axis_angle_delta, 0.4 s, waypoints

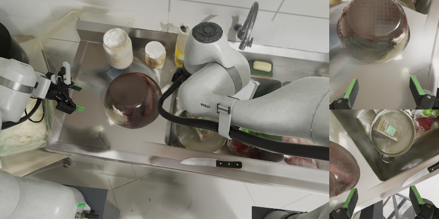R 387 -21 511, 0 0 -100, -50 -86 1, 90. L 384 381 405, 12 -64 -76, -93 -35 15, 90. Camera -13 43 1343, 38 2 -92, 11 -99 2

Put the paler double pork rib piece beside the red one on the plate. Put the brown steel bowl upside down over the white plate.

right position: 0.0 0.0 0.0; gripper: 9.1
left position: -0.6 -0.8 2.6; rotation: 0.94 -0.23 0.26 2.5; gripper: 9.0
